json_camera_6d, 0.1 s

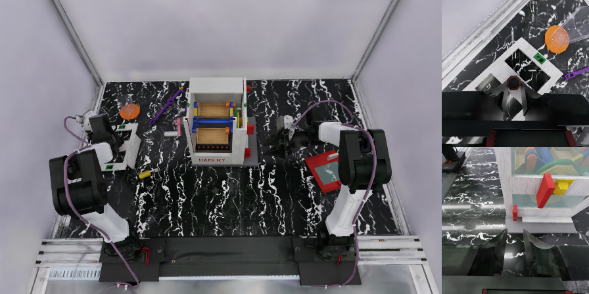R 164 4 1013, -96 11 25, 3 -87 49, 34. L -414 -16 1072, -40 -21 89, 73 -66 18, 26. Camera 959, -1 -52 -86
{"right": {"position": [0.164, 0.004, 1.013], "rotation": [-0.272, -0.481, -0.833, 0.031, -0.870, 0.492], "gripper": 0.034}, "left": {"position": [-0.414, -0.016, 1.072], "rotation": [-0.549, -0.725, -0.416, 0.733, -0.657, 0.176], "gripper": 0.026}}

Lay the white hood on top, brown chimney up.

{"right": {"position": [0.164, 0.004, 1.012], "rotation": [-0.272, -0.481, -0.833, 0.031, -0.870, 0.492], "gripper": 0.035}, "left": {"position": [-0.417, -0.002, 1.052], "rotation": [-0.577, -0.729, -0.369, 0.682, -0.678, 0.274], "gripper": 0.000}}
